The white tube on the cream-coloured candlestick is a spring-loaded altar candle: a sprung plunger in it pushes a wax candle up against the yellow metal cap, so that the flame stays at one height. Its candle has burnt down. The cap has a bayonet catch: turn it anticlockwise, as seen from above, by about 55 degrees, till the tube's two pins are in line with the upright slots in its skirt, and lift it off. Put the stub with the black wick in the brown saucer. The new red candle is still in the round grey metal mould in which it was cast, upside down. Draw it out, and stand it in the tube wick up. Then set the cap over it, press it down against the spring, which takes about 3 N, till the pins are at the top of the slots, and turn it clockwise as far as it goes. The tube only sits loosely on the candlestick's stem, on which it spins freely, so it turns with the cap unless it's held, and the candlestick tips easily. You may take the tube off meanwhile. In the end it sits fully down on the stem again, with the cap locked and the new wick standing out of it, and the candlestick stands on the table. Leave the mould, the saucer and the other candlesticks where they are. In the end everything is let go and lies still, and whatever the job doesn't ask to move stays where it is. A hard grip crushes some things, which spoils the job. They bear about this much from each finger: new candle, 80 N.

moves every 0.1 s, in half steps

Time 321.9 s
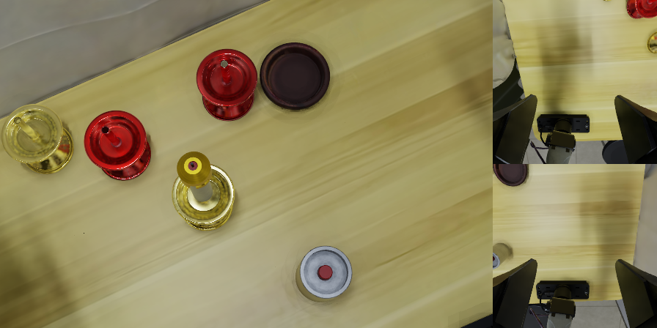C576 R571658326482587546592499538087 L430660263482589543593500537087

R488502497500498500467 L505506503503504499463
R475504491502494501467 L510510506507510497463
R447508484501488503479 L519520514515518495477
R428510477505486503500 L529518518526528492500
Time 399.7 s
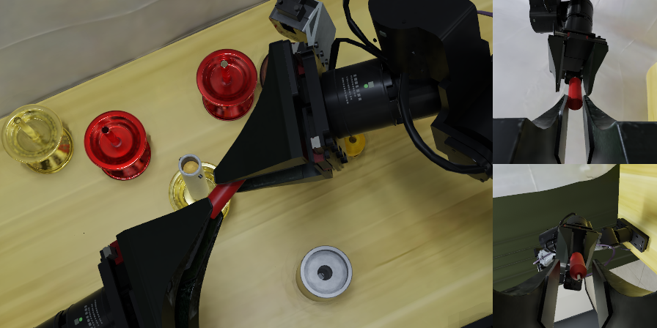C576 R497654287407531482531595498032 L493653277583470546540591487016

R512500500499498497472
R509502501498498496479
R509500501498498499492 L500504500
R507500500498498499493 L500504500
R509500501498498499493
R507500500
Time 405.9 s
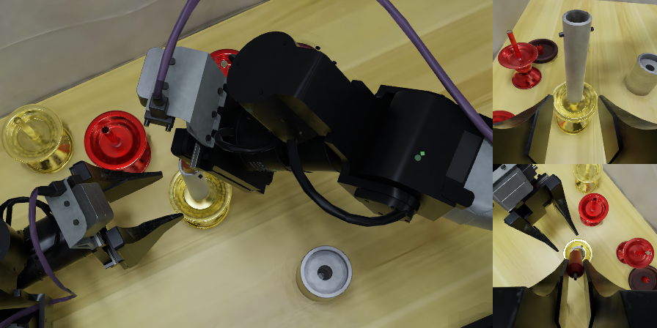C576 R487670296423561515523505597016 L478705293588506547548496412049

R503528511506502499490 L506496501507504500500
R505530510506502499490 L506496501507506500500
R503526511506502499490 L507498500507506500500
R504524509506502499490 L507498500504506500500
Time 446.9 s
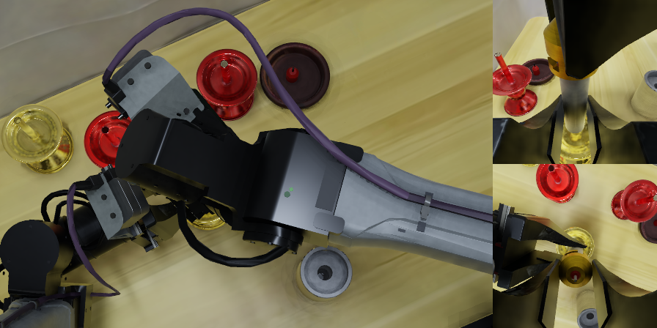C576 R485688297458579545572499570035 L489706297589495546546499411024

R496498500501498503516 L499502497497502501529
R497502501501498503516 L499502497497502501529
R500508496497498501513 L503500495500504500521
R514524485493496493500 L506494494504504500500
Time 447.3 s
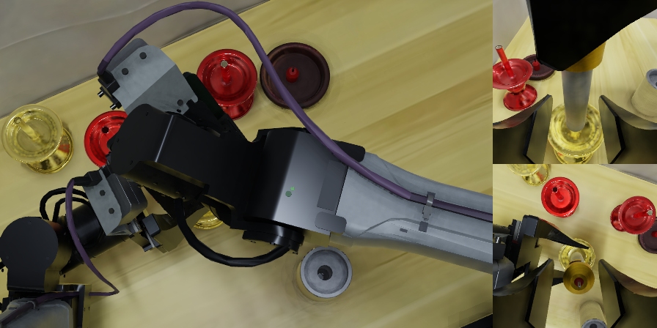C576 R481684300454574549573500568049 L488708298588496547547496412052

R523528479490494487500 L504492493504504500500
R526530476490494487500 L501492491504504500500
R530520474488492485500 L493492489502504504500
R533512469488492485500 L484492483501504506500
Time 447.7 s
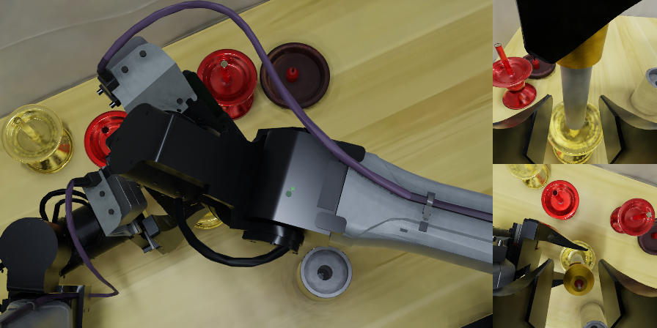C576 R481683300453573550573501568050 L487708297588497547547496412052

R538500465488492485500 L472488480502504508500
R547496461487494483500 L468484476501504510500
R558488456487494480500 L461482469500506512500
R561484451488492478500 L458482462497508512500
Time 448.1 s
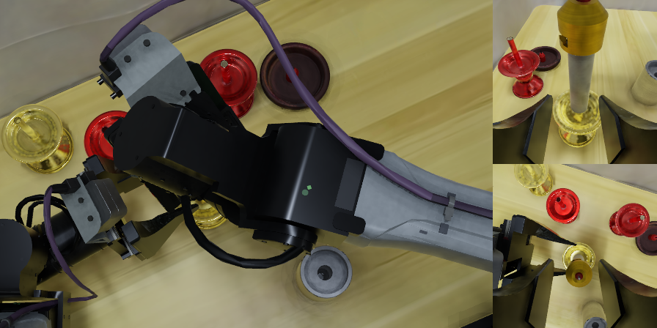C576 R481676300451570551574503567050 L481706295587501549549498413052

R558500451486492477500 L469488467496508510500
R557508453485492474500 L478494470495510509500
R558516456485492472500 L487500471493510507500
R555516456485492472500 L486500473494510506500
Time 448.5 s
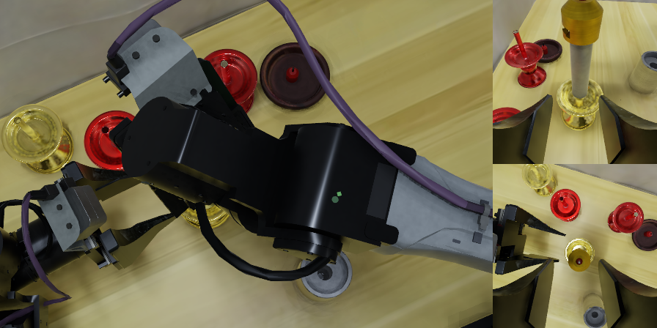C576 R484668298450570551574504567050 L476704293587506548549498413052

R552522457486492473500 L487494476497508505500
R551530459485492472500 L492492479498508503500
R547538461485492472500 L497494482499508502500
R546536463486492473500 L498492485499508502500
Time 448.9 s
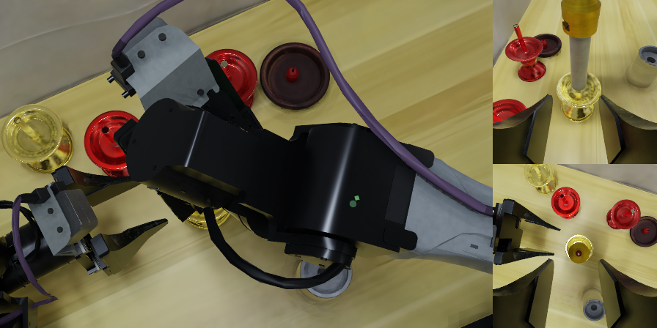C576 R485665296450570551574504567050 L473705291587508548548497413052

R544536463486492473500 L499490486502508501500
R545534462486490473500 L498488487502508501500
R542532462485490474500 L500484488503508502500
R540538466486492473500 L501486491504506500500
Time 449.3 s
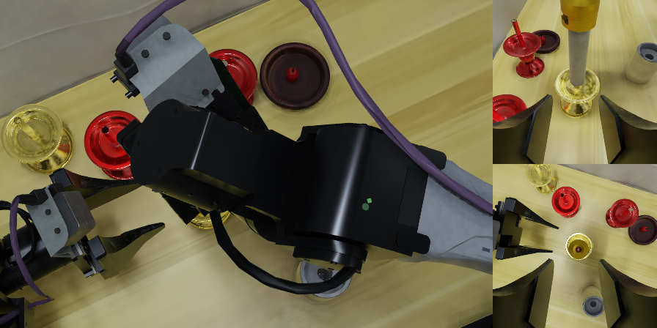C576 R486662295450570551574504567050 L473705290587510548548496412052

R539546468486492473500 L502484492504506500500
R536550468486492473500 L504484493504506500500
R536556468486490473500 L504484493504506500500
R535554470486490473500 L503484495504506500500
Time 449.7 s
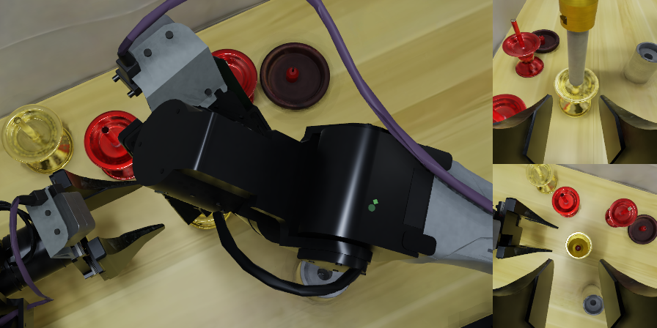C576 R487661295450570551574504567050 L473705290588510547548496412052

R533554469486490473500 L503486495504506500500
R532552471486492473500 L501490498504504500500
R528548473489492477500 L500492500
R521538480490494482500 L499494502
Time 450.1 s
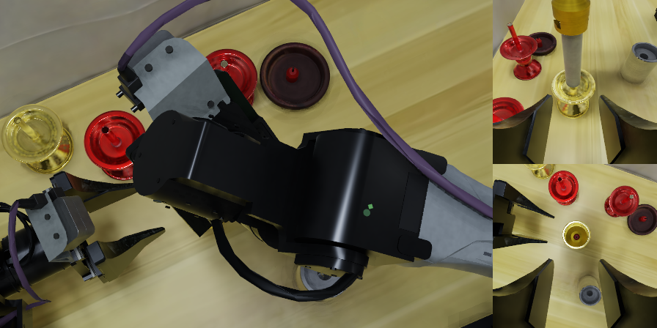C576 R490665292455575547573501569050 L473704289589509545546497411052

R513526490493496489500 L500494504
R508510495496498495500 L500494504
L500496504
L500496504
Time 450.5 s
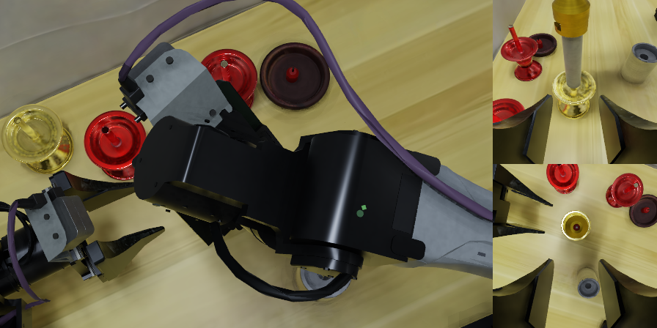C576 R491668291457578544571500570050 L473703289589509545546498411052

R500500504
R500500504
R500500504
R498498503
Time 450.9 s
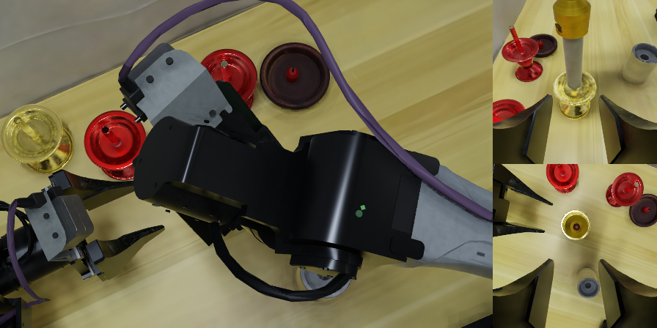C576 R491668291457579544571500570050 L473703289589509545546498411052

R498498503
R498496503
R498498503
R496496502
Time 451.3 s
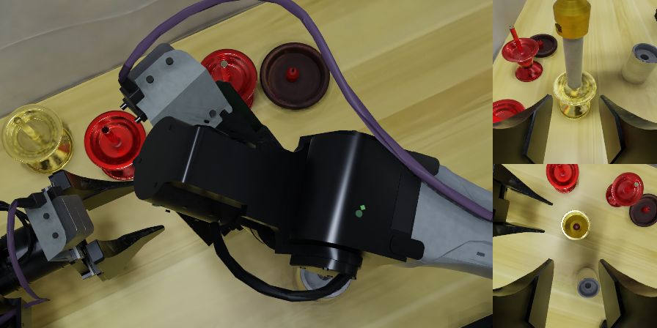C576 R491668291457579544571500570050 L473703289589509545546498411052

R497498501
R497498501
R496496502
R498498503
